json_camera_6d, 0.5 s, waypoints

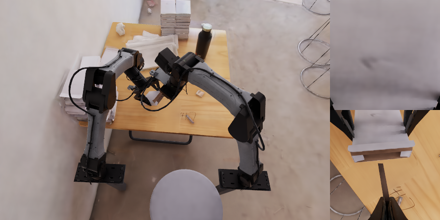R 17 -68 815, -20 29 93, 60 -72 36, 6. L -54 -62 921, 60 68 41, 54 -73 42, 86. Camera 867, 0 -48 -88
{"right": {"position": [0.017, -0.068, 0.815], "rotation": [-0.777, -0.628, 0.029, 0.595, -0.720, 0.356], "gripper": 0.006}, "left": {"position": [-0.054, -0.062, 0.921], "rotation": [-0.589, 0.032, 0.808, 0.538, -0.730, 0.421], "gripper": 0.086}}

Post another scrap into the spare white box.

{"right": {"position": [0.006, -0.059, 0.839], "rotation": [-0.781, -0.621, 0.071, 0.600, -0.713, 0.364], "gripper": 0.000}, "left": {"position": [-0.054, -0.062, 0.921], "rotation": [-0.589, 0.032, 0.807, 0.538, -0.730, 0.422], "gripper": 0.084}}
